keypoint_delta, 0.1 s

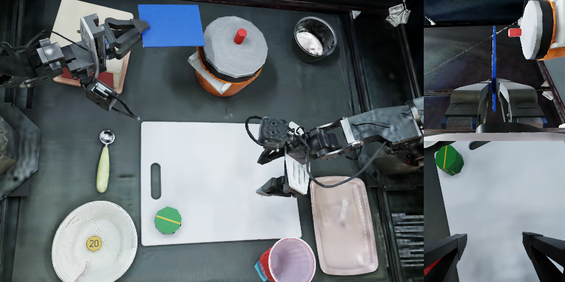R 285 761 191, -45 88 -16, 20 27 94, 67. L 18 631 426, 88 0 47, -2 100 3, 4. Camera 854, 22 92 32, 97 -23 0

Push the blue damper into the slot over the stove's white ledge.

R500500500 L516509482489502519489511521
